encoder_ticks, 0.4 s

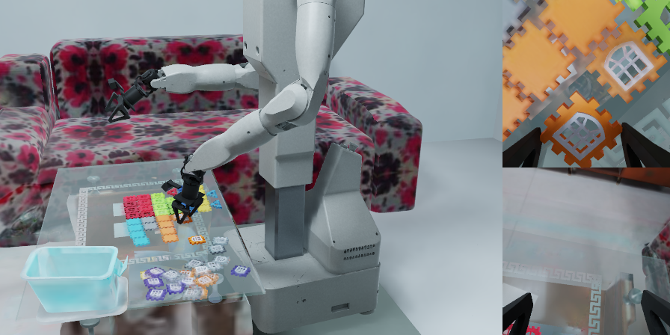R joints 6 -9 -1 98 1 -39 -1, 598 -307 325, 80 -12 -59, -1 -98 18, 89. L joints 15 25 -63 -68 26 42 3, 413 73 31, 17 -18 -97, -74 -68 -1, 63. Torso joints -275. Base. Camera 825 1866 882, -32 -88 -34, -94 35 0
2115,1942,2039,3160,2056,1602,2037,89,2220,2336,1335,1276,2347,2522,2081,63,-275,0,0,2048

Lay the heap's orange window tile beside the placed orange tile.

2115,1942,2039,3160,2056,1602,2037,89,2243,2328,1302,1299,2322,2501,2115,58,-275,0,0,2048
